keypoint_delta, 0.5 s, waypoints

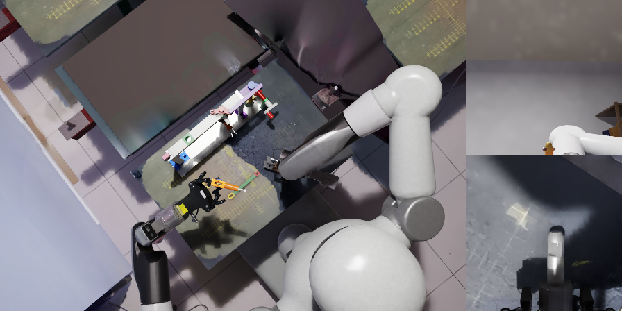R 185 1307 58, 9 100 -3, -35 0 -94, 42. L -40 972 5, 72 -50 49, 56 0 -83, 14. Camera 1302, 0 100 8, 100 0 0

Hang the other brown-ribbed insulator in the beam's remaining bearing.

R501511500499500495502500503 L500500500493500511508500489
